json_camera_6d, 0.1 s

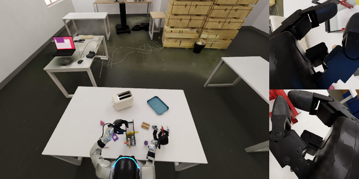R 267 395 1026, 15 -33 93, 92 -30 -26, 5, tips 7 80 127, 6 92 123, -40 44 61. L -73 339 934, 65 65 40, -47 75 -46, 22, tips -2 -71 130, -2 -98 132, -41 -42 56. Camera 1088, 0 -67 -74
{"right": {"position": [0.267, 0.395, 1.026], "rotation": [-0.370, -0.892, -0.259, 0.917, -0.305, -0.258], "gripper": 0.005, "thumb": [0.007, 0.080, 0.127], "index": [0.006, 0.092, 0.123], "middle": [-0.040, 0.044, 0.061]}, "left": {"position": [-0.073, 0.339, 0.934], "rotation": [0.598, -0.108, -0.794, -0.471, 0.755, -0.457], "gripper": 0.022, "thumb": [-0.002, -0.071, 0.130], "index": [-0.002, -0.098, 0.132], "middle": [-0.041, -0.042, 0.056]}}

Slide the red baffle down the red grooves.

{"right": {"position": [0.267, 0.395, 1.026], "rotation": [-0.371, -0.891, -0.261, 0.916, -0.306, -0.258], "gripper": 0.000, "thumb": [0.007, 0.080, 0.127], "index": [0.006, 0.093, 0.123], "middle": [-0.040, 0.044, 0.061]}, "left": {"position": [-0.078, 0.337, 0.920], "rotation": [0.491, -0.162, -0.856, -0.338, 0.870, -0.358], "gripper": 0.029, "thumb": [-0.002, -0.072, 0.130], "index": [-0.002, -0.097, 0.132], "middle": [-0.041, -0.042, 0.056]}}
